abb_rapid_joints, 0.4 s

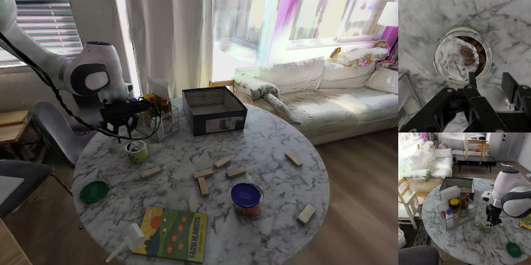R joints 4 15 3 -127 0 144 -62, 550 68 105, 0 0 -100, -92 38 0, 35. Camera 216 -513 565, 67 46 -58, 57 -82 1
MoveAbsJ [4.1,14.5,3.0,-126.6,0.1,143.5,-61.7], vmax, fine, tool0;
g_MoveTo 35.2;

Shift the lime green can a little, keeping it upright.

MoveAbsJ [3.3,16.7,2.8,-128.4,0.0,147.5,-62.6], vmax, fine, tool0;
g_MoveTo 34.9;
